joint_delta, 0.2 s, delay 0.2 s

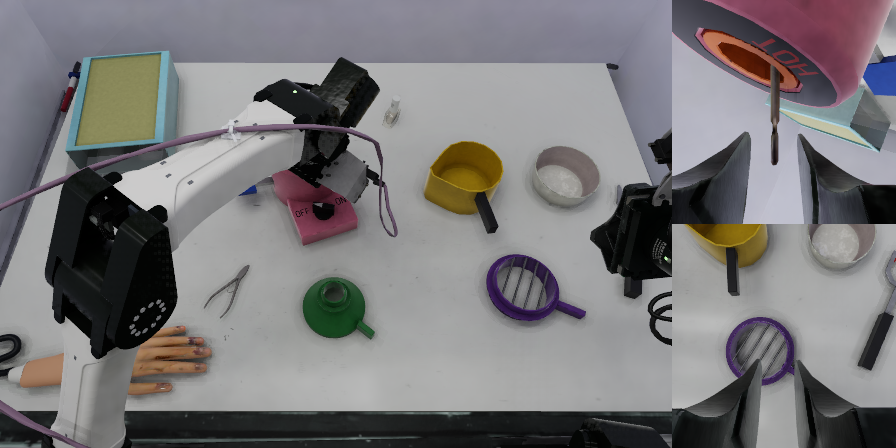R joints -9 47 50 -41 -12 -9, 249 -317 220, 82 8 -57, 10 -100 0, 21. L joints -39 124 109 -51 -31 88, 466 95 148, 59 20 -78, -73 54 -42, 32. Camera -35 16 727, 51 -1 -86, -1 -100 1

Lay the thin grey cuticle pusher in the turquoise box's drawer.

R500500500500500500501 L500500500500503500468
